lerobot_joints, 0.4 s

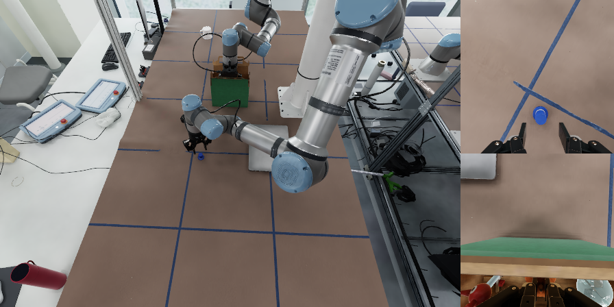R joints 28 -40 90 -98 109 -20, 422 -9 106, 0 1 -100, 100 -1 0, 13. L joints -53 -110 -88 -105 -125 14, 558 420 67, 0 0 -100, -89 -46 0, 55. Camera 378 1109 1013, 2 -58 -82, -100 -4 -1
{"right_j1.pos": 28.1, "right_j2.pos": -39.9, "right_j3.pos": 89.9, "right_j4.pos": -98.1, "right_j5.pos": 109.3, "right_j6.pos": -20.3, "right_grip.pos": 15, "left_j1.pos": -53.3, "left_j2.pos": -109.5, "left_j3.pos": -88.1, "left_j4.pos": -105.3, "left_j5.pos": -125.4, "left_j6.pos": 14.2, "left_grip.pos": 63}

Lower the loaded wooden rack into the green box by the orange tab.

{"right_j1.pos": 28.0, "right_j2.pos": -40.1, "right_j3.pos": 89.7, "right_j4.pos": -98.0, "right_j5.pos": 109.3, "right_j6.pos": -20.2, "right_grip.pos": 0, "left_j1.pos": -53.3, "left_j2.pos": -109.5, "left_j3.pos": -88.1, "left_j4.pos": -105.3, "left_j5.pos": -125.4, "left_j6.pos": 14.2, "left_grip.pos": 62}
